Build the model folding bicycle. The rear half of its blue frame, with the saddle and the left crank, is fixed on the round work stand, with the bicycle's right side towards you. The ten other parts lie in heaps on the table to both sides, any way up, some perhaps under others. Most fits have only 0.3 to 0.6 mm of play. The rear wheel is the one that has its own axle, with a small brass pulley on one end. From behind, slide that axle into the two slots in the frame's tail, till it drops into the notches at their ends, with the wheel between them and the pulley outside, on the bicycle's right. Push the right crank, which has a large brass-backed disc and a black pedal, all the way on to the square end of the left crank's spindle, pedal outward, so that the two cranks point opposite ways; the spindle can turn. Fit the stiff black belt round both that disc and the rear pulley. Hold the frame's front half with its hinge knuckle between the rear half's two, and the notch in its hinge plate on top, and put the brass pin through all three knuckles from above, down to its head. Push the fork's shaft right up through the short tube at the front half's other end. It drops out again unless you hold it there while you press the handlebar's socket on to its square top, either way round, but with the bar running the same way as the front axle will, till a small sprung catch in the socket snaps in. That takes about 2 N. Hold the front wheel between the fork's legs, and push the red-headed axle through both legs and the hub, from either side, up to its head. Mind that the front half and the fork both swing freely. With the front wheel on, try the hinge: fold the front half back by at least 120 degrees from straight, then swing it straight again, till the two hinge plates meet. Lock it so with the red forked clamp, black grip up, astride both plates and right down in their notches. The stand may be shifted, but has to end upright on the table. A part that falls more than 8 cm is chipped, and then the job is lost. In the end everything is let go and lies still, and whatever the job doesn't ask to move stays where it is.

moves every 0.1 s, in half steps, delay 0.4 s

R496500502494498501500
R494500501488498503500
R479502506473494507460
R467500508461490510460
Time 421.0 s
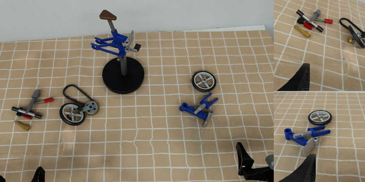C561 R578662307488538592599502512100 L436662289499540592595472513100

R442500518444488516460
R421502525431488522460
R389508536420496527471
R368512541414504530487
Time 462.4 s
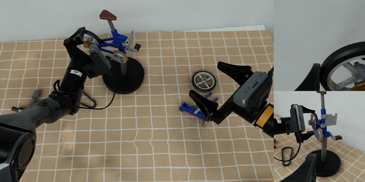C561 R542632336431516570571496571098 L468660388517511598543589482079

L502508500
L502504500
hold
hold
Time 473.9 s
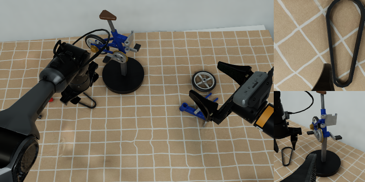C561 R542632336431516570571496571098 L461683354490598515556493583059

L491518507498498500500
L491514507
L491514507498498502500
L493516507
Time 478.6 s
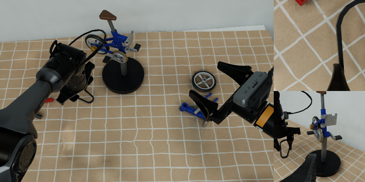C561 R542632336431516570571496571099 L458683354489598516556493583040

L496506397491556509490
L495508403493554509490
L494510411495552509490
L497518437497540508490
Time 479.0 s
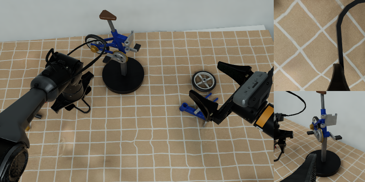C561 R542632336431516570571496571099 L457684345489598514567497575040

L497528457499530506490
L500536482500518504490
L501540494500510502490
L502534502500508502490
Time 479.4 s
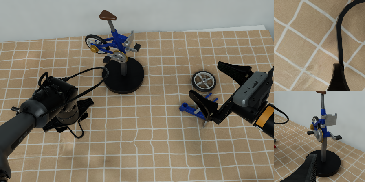C561 R542632336431516570571496571099 L456685328490599512584502554040

L502534500500506504490
L500526498498506504490
L498522498498504504490
L498516498
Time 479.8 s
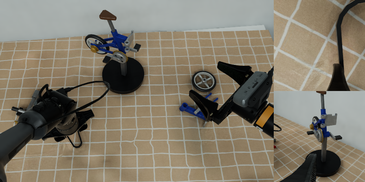C561 R542632336431516570571496571099 L456689325490599513588502547040

L498514498
L498512498
L498512498
L500510498
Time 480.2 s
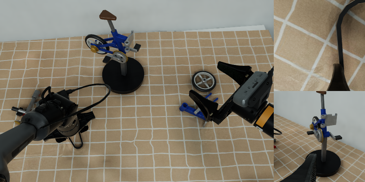C561 R542632336431516570571496571099 L456691325491599514589502546040

L500506498
hold
hold
hold
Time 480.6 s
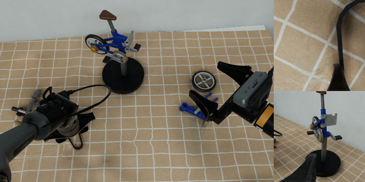C561 R542632336431516570571496571099 L455692325490599513589503546040

L500500500500500500529
L500500500500500500529
L500500500500500500524
L500500500500500500505
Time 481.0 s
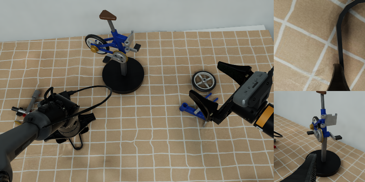C561 R542632336431516570571496571099 L455693325489599513589504545040

hold
hold
hold
hold
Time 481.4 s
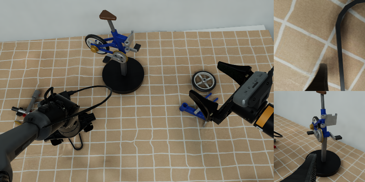C561 R542632336431516570571496571099 L455693325489599513589504545067

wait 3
L502496500
L502492498
L502482496
L502470496
L500456496498498498500
L500442498495498493500
L498442500487498486492
L498446498482498480492
L498458498482500478495
